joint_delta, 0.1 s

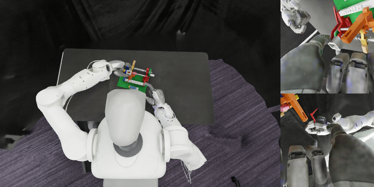R joints -13 -29 69 108 -114 -32 21, 355 -83 161, 50 84 -20, -81 37 -45, 44, tips -43 -72 199, -39 -125 198, -17 -77 100, 3 -78 93, 23 -84 83. L joints 91 -44 -13 91 -63 10 -6, 469 10 178, -22 -59 -78, 97 -21 -12, 25, tips -44 78 197, -43 114 198, -20 75 101, 1 77 96, 18 80 85. Camera -9 -42 1240, 30 -2 -95, -2 -100 1

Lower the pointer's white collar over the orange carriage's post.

R500500500500500500500502t500500500i500500500 L507502495499478499503475t500500500i500501500r500500500l500500500
